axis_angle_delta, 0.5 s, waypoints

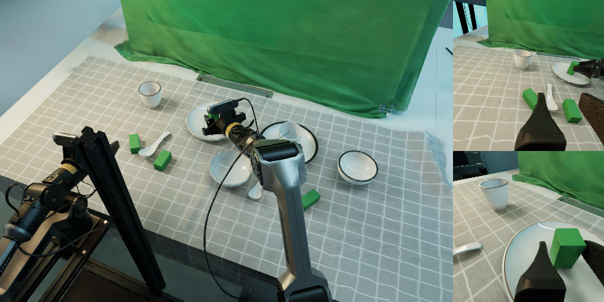R 470 107 58, 58 74 -35, 79 -62 -1, 48. L 181 292 149, 97 -1 -26, 3 -99 12, 47. Camera -255 -230 875, 58 23 -78, 38 -92 0

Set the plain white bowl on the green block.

right position: -6.1 -9.7 5.4; rotation: -0.60 0.36 -0.71 10.4; gripper: 4.9
left position: 3.1 -6.1 -1.3; rotation: -0.24 0.90 -0.36 31.9; gripper: 4.6
